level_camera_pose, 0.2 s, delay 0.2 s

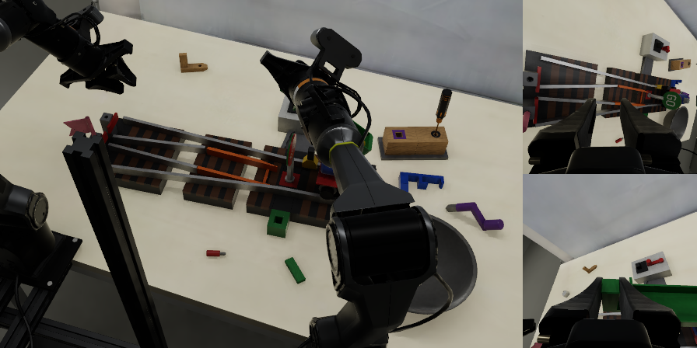R 64 670 748, -8 47 88, 79 57 -23, 18. L -255 753 823, 56 81 19, 83 -56 -6, 28. Camera 960, 0 78 63, 100 0 0
R516668437492547588579557477018 L436688456556581519583444494028

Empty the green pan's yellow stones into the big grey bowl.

R529671436503557582568559456000
